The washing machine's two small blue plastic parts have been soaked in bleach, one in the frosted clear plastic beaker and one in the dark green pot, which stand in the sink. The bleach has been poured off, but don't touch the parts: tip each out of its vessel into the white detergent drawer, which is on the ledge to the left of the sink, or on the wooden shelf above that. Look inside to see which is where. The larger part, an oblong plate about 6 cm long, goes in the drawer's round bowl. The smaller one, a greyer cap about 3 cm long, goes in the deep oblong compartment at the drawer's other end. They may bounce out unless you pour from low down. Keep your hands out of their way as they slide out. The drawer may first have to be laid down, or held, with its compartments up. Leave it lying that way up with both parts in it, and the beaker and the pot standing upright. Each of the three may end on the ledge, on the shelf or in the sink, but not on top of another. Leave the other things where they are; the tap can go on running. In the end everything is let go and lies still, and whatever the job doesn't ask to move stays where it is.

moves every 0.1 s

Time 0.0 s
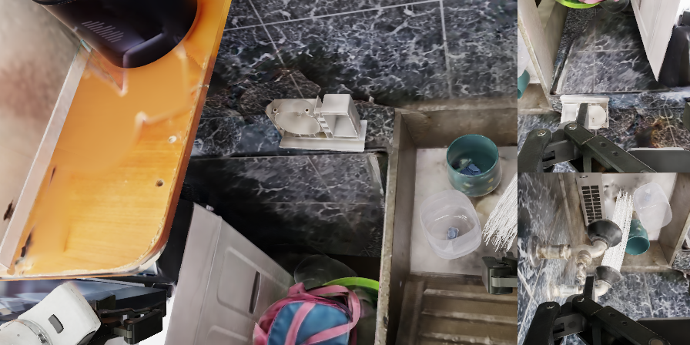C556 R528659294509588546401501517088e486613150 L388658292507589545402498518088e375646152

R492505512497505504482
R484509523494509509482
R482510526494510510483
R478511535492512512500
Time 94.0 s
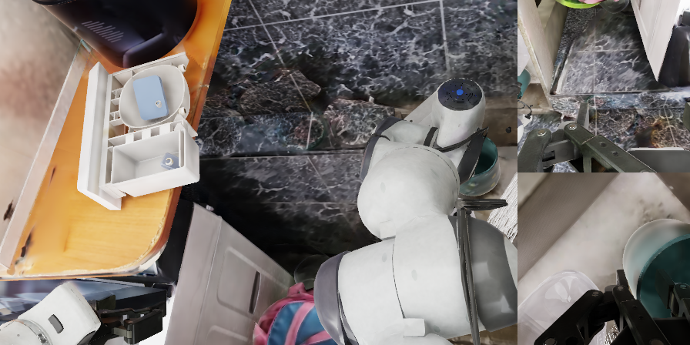C556 R508770380492599509582501558036e490635284 L388658292507589545402498518088e375646152

R500508496498500501505
R501510496
R502509498
R502508500
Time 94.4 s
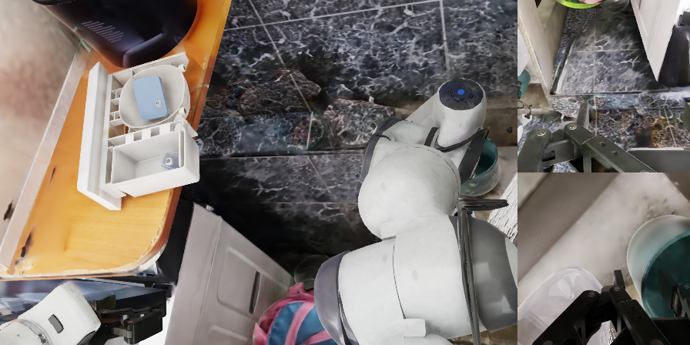C556 R508771378492599507582503558038e490635284 L388658292507589545402498518088e375646152

R501506502
R500505503
R500503505
R499501506
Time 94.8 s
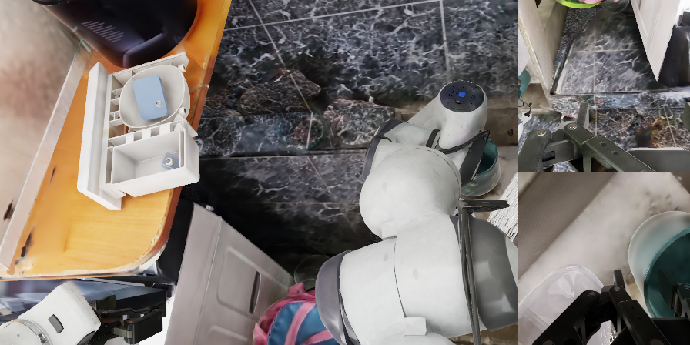C556 R508773378492599506582503558038e490636284 L388658292507589545402498518088e375646152

R500488506
R500476505
R500464503
R500454499
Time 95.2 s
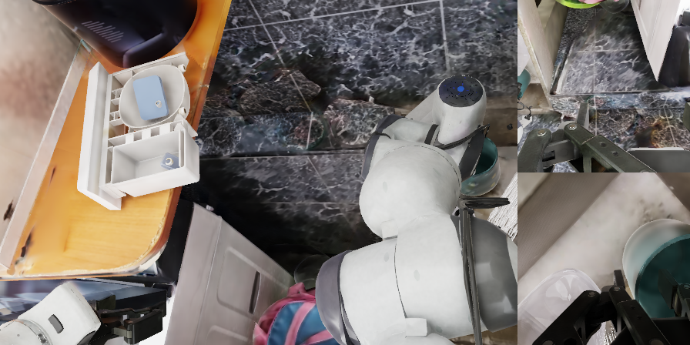C556 R508769381492599508581502559038e490634283 L388658292507589545402498518088e375646152

R500440496
R499431492
R497446489
R495464485
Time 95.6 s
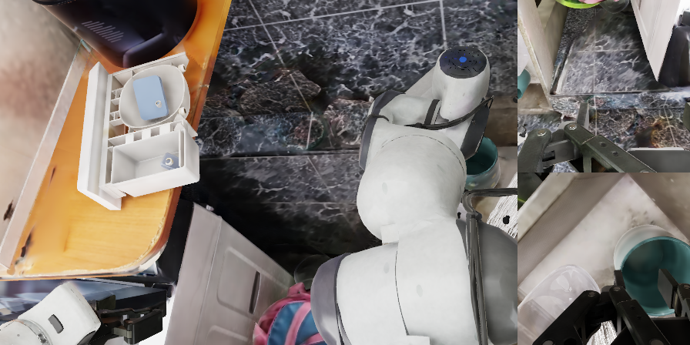C556 R509753383491599509581502559038e491627280 L388658292507589545402498518088e375646152

R495484483
R496496483
R497499485
R498497487
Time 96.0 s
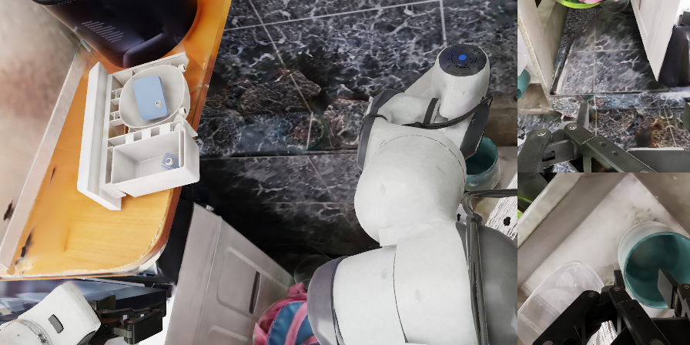C556 R509752381491599508581503559038e490625278 L388658292507589545402498518088e375646152

R498495490
R498493494
R498493497
R500495499
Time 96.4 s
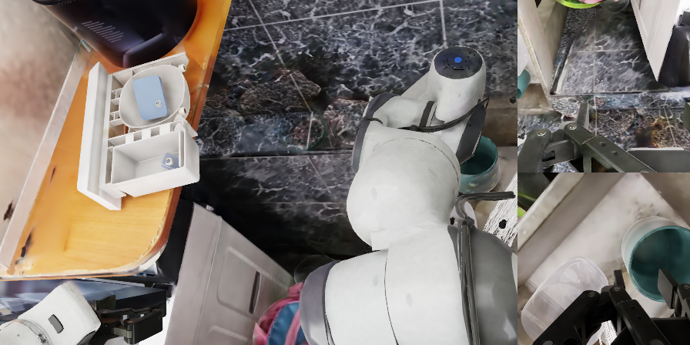C556 R508750379492599507582503558038e489623277 L388658292507589545402498518088e375646152

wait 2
R501503501
R500503502
R500502502
R500502503
R500502503
R500502503
R500502503
R500502503
R500502503
R500502503
R500502503
R501502503
R501502503
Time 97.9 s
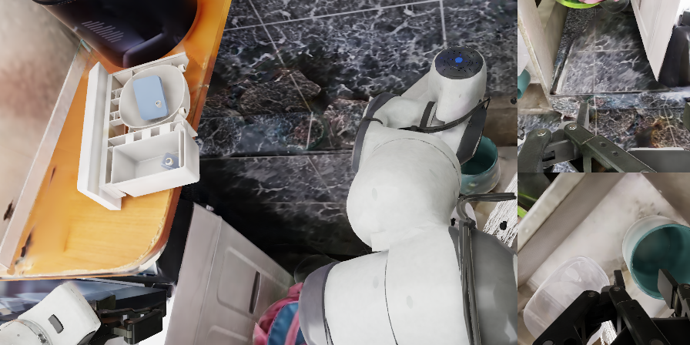C556 R508750379492599507582503558038e489622276 L388658292507589545402498518088e375646152

R501501503
R501501502
hold
hold
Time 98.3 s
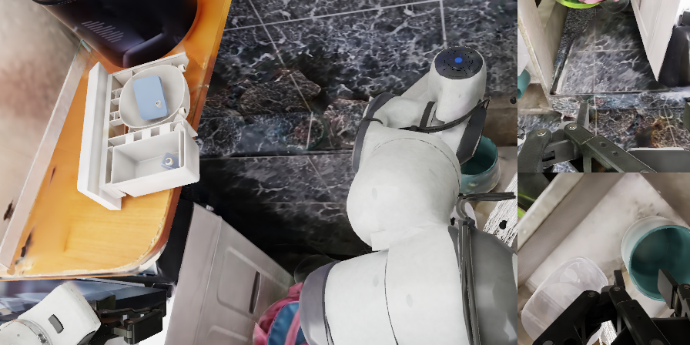C556 R508750379492599507582502558038e489623277 L388658292507589545402498518088e375646152

hold
hold
hold
hold
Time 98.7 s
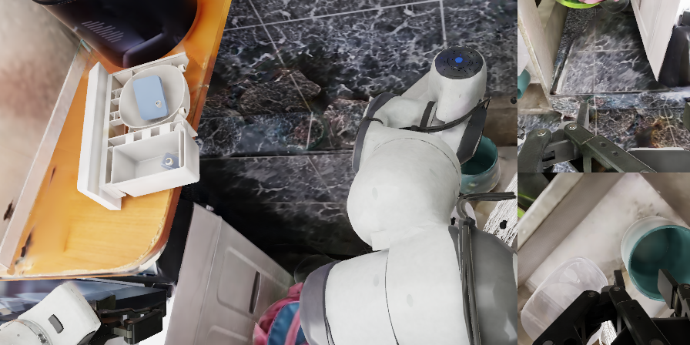C556 R508750379492599507582502558038e489623277 L388658292507589545402498518088e375646152

done
